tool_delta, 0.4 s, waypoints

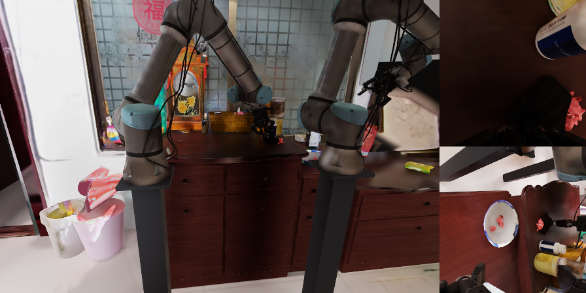R 725 121 1140, -74 67 6, -67 -74 6, 88. L 243 313 1139, 26 97 -1, 96 -26 -4, 9. Camera 445, 0 30 95, 100 -1 0

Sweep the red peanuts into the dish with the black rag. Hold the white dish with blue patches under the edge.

L494533509499499502491
